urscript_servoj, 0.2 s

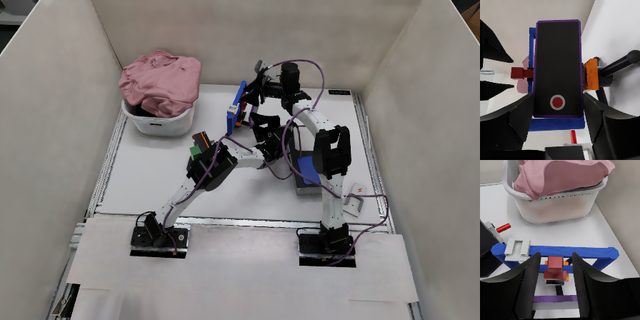R joints 19 130 111 3 -56 -15, 525 19 226, 24 96 -16, 97 -24 3, 43. L joints -53 143 100 30 -70 71, 465 -28 136, 95 29 -8, -3 -14 -99, 68. Camera -200 26 988, 49 0 -87, 4 -100 2
servoj([0.3294, 2.2665, 1.9408, 0.0497, -0.9710, -0.2661]) # right
rq_move(128) # right
servoj([-0.9279, 2.4926, 1.7435, 0.5183, -1.2161, 1.2359]) # left
rq_move(53) # left

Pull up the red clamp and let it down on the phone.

servoj([0.3346, 2.2720, 1.9102, 0.0591, -0.9488, -0.2518]) # right
rq_move(131) # right
rq_move(105) # left
